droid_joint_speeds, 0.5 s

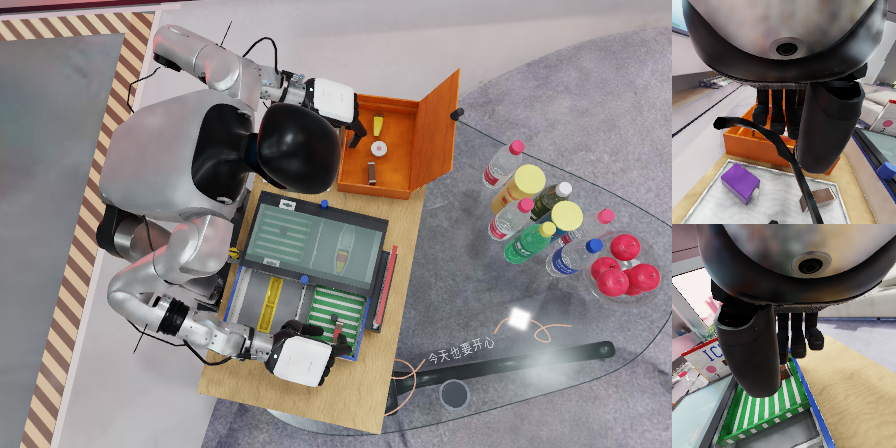R joints 4 -26 -32 -28 -30 -6 5, 210 -220 264, 25 49 -83, 96 -24 15, 29, tips 6 92 209, -10 168 199, -14 78 131, -32 79 122, -52 87 115. L joints 15 26 11 -38 44 6 6, 162 206 261, 11 -55 -83, -99 -4 -10, 33, tips -57 -94 195, -71 -173 185, -50 -79 119, -66 -79 108, -83 -83 96. Camera 234 -315 1457, -4 27 -96, 99 16 0

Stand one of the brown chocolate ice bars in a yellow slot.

[0.00, 0.00, 0.00, 0.00, 0.00, 0.00, 0.00, 0.66, 0.000, 0.000, 0.000, 0.000, 0.000, 0.000, 0.000, 0.000, 0.000, 0.000, 0.000, 0.000, 0.000, 0.000, 0.000, -0.58, 0.07, -0.13, -0.06, 0.12, 0.47, -0.48, 0.69, 0.000, 0.000, 0.000, 0.000, 0.000, 0.000, 0.000, 0.000, 0.000, 0.000, 0.000, 0.000, 0.000, 0.000, 0.000]
